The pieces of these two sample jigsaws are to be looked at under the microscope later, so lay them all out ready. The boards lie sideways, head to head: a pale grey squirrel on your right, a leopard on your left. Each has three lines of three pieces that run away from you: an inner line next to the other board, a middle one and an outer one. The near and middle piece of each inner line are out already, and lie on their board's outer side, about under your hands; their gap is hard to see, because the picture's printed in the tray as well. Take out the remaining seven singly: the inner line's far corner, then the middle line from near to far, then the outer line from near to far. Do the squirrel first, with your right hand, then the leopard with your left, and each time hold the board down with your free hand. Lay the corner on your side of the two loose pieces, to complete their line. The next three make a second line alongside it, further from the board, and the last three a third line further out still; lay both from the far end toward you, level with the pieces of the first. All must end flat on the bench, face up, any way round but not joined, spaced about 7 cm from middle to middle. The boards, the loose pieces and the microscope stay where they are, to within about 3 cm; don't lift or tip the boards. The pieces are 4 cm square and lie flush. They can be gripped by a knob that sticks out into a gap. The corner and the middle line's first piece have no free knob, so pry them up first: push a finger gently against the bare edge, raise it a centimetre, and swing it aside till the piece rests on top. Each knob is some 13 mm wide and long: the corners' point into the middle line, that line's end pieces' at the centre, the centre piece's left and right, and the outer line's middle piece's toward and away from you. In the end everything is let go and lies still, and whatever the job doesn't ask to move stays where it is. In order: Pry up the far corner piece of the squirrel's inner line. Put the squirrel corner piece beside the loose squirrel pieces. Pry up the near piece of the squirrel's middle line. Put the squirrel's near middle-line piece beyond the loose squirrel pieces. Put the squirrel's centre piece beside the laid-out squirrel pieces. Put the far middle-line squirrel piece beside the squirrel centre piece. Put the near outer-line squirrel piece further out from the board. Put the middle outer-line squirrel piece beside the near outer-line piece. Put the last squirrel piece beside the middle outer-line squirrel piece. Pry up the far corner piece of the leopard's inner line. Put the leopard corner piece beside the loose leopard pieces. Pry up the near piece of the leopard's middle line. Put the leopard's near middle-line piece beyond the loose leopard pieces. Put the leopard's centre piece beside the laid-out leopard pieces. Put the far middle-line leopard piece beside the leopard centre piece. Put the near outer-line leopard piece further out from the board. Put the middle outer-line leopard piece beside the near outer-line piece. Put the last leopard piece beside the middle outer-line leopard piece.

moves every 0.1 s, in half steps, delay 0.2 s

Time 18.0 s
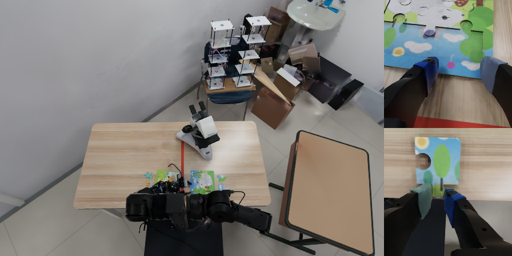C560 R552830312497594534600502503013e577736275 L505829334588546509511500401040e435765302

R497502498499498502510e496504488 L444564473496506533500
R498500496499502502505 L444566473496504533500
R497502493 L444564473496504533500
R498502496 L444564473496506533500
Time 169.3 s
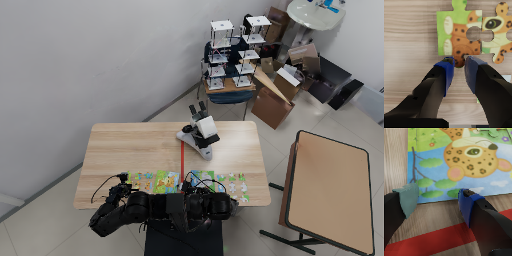C560 R476828333415548522526501597040e549764295 L406825333501594535600500498011e407744273

R550560468490496470500 L487512502
R550560468490496470500 L493512500
R550560468490496470500 L496510500
R550560468490496470500 L499512502
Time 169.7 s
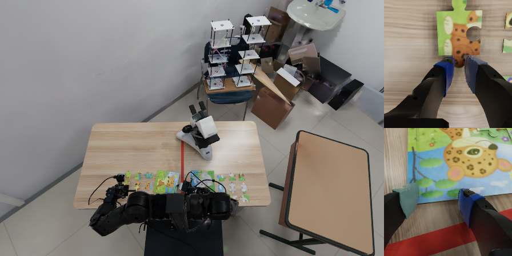C560 R476828333415548522526501597040e549764295 L402827332500594535600500499011e407744274

R550560468490496470500 L503516502
R552560469490496470500 L506514501
R550560468490496470500 L505508503
R550560468490496470500 L505504503501500498514
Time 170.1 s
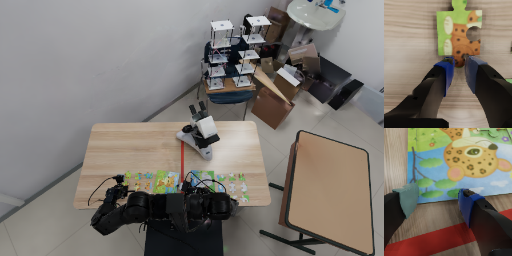C560 R476828333415548522526501597040e549764295 L401829332500594535600500500011e407745274

R550560468490496470500 L505502503501500498511
R550560468490496470500 L505502503501500498506
R550560468490496470500 L505502503
R550560468490496470500 L505502503
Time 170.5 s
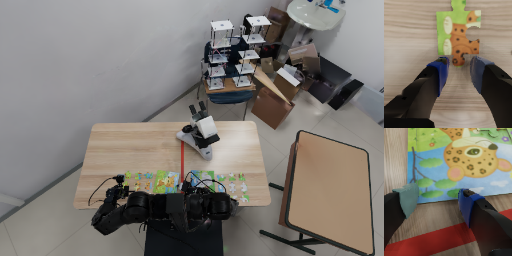C560 R476828333415548522526501597040e549764295 L401830332500594535600500500021e408746275

R552560469490496470500
R550560468490496470500
R550560468490496470500
R550560468490496470500
R552560469490496470500
R550560468490496470500
R550560468490496470500 L500492500
R550560468490496470500 L500484500
R550560468490496470500 L511478502500510500500
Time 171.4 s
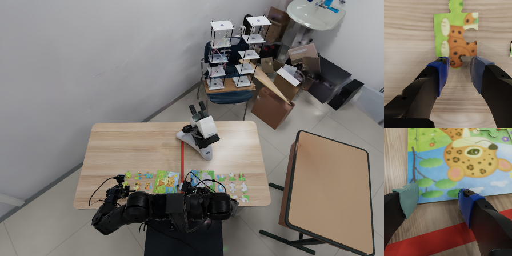C560 R476828333415548522526501597040e549764295 L402830332501594535600499500021e408746275

R550560468490496470500 L514476504499518502500
R550560468490496470500 L530478512500528500500
R550560468490496470500 L541480514500538500500
R550560468490496470500 L550482514500540500500
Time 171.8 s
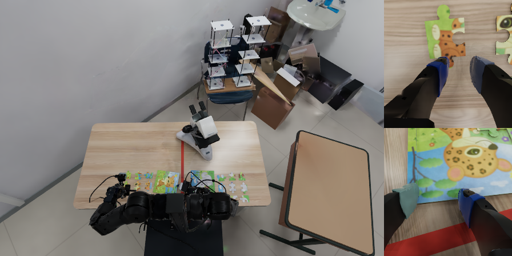C560 R476828333415548522526501597040e549764295 L405826334504593536600499491021e406744275

R552560469490496470500 L550482519500540500500
R550560468490496470500 L551484520500540500500
R550560468490496470500 L548486520500538500500
R550560468490496470500 L550490522500538500500
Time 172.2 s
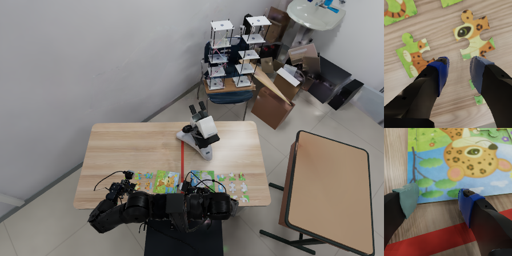C560 R476828333415548522526501597040e549764295 L415823337515593532592499460021e405743278

R550560468490496470500 L550496522502538501500
R550560468490496470500 L553498521501538498500
R552560469490496470500 L554498519498538499500
R550560468490496470500 L550498522500538500500
